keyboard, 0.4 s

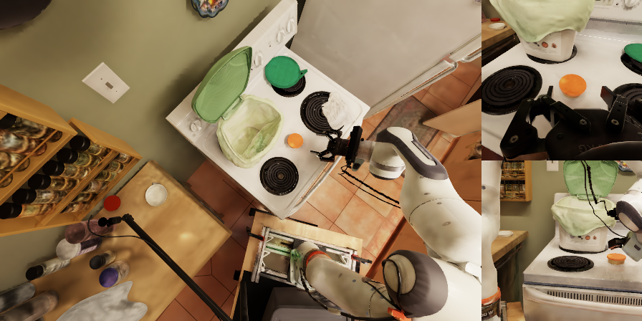R 333 808 232, -84 45 31, 35 0 94, 88. Camera 897, 0 98 18, 100 0 0

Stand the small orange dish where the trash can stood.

esc
